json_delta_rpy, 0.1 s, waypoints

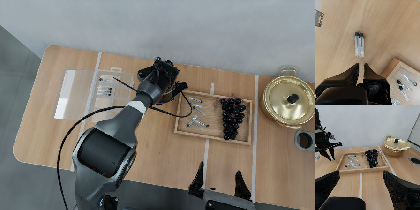R 180 -163 131, 92 -3 -39, -6 -100 -5, 99. L 385 32 29, -1 0 -100, 52 -86 0, 14. Camera 165 8 750, 27 5 -96, 18 -98 0

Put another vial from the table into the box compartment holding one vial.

{"right": {"position": {"x": 0.0, "y": 0.0, "z": 0.1}}, "left": {"position": {"x": 3.2, "y": 3.4, "z": -11.0}, "rotation": {"roll": -0.2, "pitch": -0.4, "yaw": 0.8}, "grip": 0.15}}
